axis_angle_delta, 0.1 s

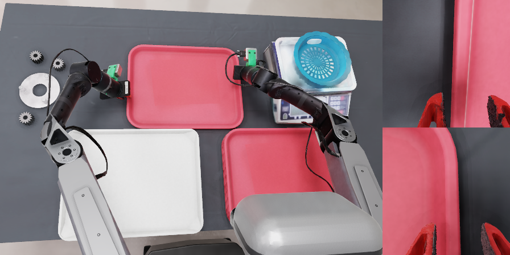R 677 -150 45, 59 -2 -81, -4 -100 0, 24. L 576 296 44, 6 -40 -91, -3 -92 40, 25. Camera 183 206 1010, 27 -14 -95, -7 -99 13

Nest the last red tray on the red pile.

right position: 0.2 0.2 -0.4; rotation: 0.24 0.62 0.75 0.4; gripper: 2.5
left position: 0.0 -0.2 -0.4; rotation: -0.08 0.55 -0.83 0.2; gripper: 2.6
